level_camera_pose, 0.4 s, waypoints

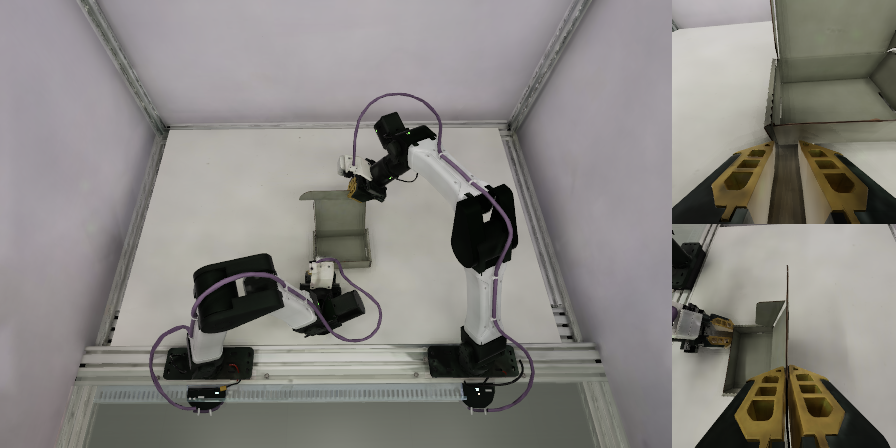R 37 798 535, -67 74 -8, -6 5 100, 1. L -47 942 383, -7 49 87, 100 7 4, 23. Camera 955, 0 87 49, 100 0 0
R509700384433574492494505600001 L488736346493549587600507504023

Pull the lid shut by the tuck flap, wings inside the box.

R510698376433575502496494600000 L491733347495546588600501505023
